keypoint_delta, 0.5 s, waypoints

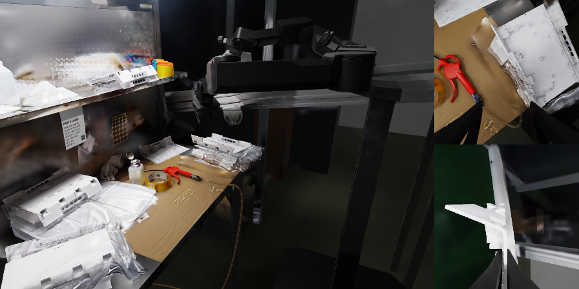R 95 142 1669, -12 53 84, 25 -80 54, 4. L -52 385 1224, -8 94 32, 90 -7 44, 51. Camera 626, 0 38 93, 100 0 0

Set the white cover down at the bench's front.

R547409401385517409378535416 L522437454455484537439435574
